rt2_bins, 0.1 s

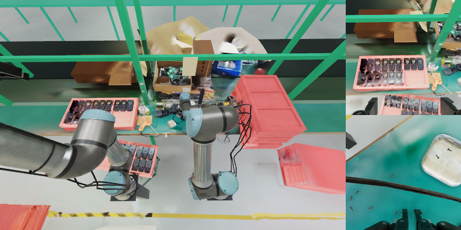R 550 -101 28, -1 0 -100, 58 82 0, 12. L 270 525 785, 49 0 -87, -1 -100 -1, 88. Camera -101 -16 1126, 53 0 -85, -1 -100 -1

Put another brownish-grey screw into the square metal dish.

0 126 125 126 128 128 128 220 128 128 128 128 128 128 0
